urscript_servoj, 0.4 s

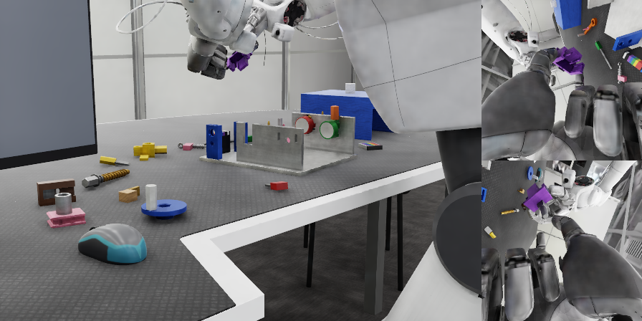R joints 98 -28 -20 57 -38 38 24, 498 -20 258, -60 69 -41, -79 -45 41, 27, tips -51 -79 196, -49 -115 196, -28 -79 94, -8 -80 88, 11 -86 81. L joints 103 -54 -31 113 -16 -29 -15, 444 33 217, 3 -92 -39, 76 27 -59, 46, tips -53 72 192, -53 131 194, -26 85 90, -5 87 85, 13 92 75. Camera -397 926 251, 67 -72 -20, -73 -68 0
servoj([1.7040, -0.4963, -0.3548, 0.9892, -0.6702, 0.6657, 0.4103]) # right
rq_move(183) # right
set_thumb([-0.051, -0.079, 0.196]) # right
set_index([-0.049, -0.115, 0.196]) # right
set_middle([-0.028, -0.079, 0.094]) # right
set_ring([-0.008, -0.080, 0.088]) # right
set_little([0.011, -0.086, 0.081]) # right
servoj([1.8036, -0.9475, -0.5339, 1.9721, -0.2806, -0.5147, -0.2689]) # left
rq_move(132) # left
set_thumb([-0.053, 0.072, 0.192]) # left
set_index([-0.053, 0.131, 0.194]) # left
set_middle([-0.026, 0.085, 0.090]) # left
set_ring([-0.005, 0.087, 0.085]) # left
set_little([0.013, 0.092, 0.075]) # left

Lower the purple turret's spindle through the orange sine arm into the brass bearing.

servoj([1.6998, -0.5059, -0.3549, 1.0345, -0.6509, 0.6322, 0.3809]) # right
rq_move(167) # left
set_thumb([-0.053, 0.071, 0.192]) # left
